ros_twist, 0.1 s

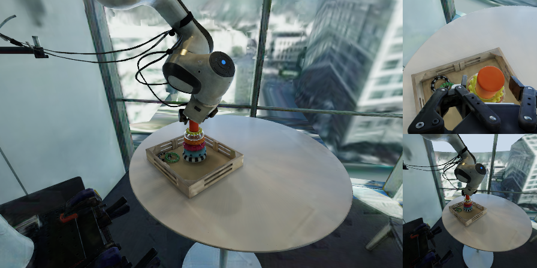R 618 123 181, 22 67 -71, 95 -32 0, 69. Camera 207 -444 489, 55 69 -47, 78 -62 0

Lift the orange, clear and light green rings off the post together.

twist: {linear: {x: 0.000, y: 0.000, z: 0.000}, angular: {x: 0.00, y: 0.00, z: 0.00}}
gripper: {position: 0.070}
